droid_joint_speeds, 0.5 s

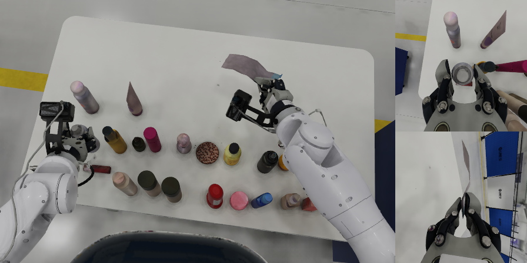R joints -38 -56 40 -82 -100 -17 22, 625 -153 191, 83 32 -46, 54 -23 81, 8. L joints 72 -44 -67 -115 51 36 -49, 474 293 169, 74 4 -68, 5 -100 -1, 47. Camera 207 -14 1067, 30 2 -95, 6 -100 0

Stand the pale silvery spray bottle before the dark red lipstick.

[-0.06, 0.20, 0.16, 0.39, 0.11, 0.05, -0.28, 1.00, 0.72, 0.06, -0.24, -0.37, 0.07, 0.11, 0.24, 0.97]
